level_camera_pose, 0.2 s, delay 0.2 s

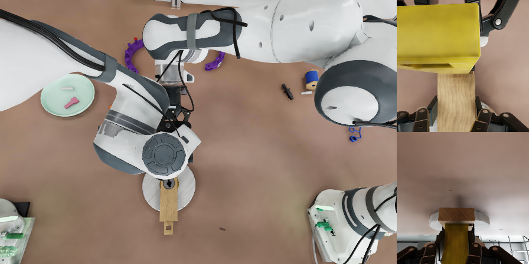R -30 631 241, 4 58 -81, 100 1 5, 36. L -27 663 180, -1 97 24, 100 0 4, 53. Camera 706, 10 92 39, 99 -10 0
R493658310504558419600501505036 L493666295499597524600500504053

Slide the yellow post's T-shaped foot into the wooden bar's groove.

R493658310504559419600501506058 L493666295499597524600500504068
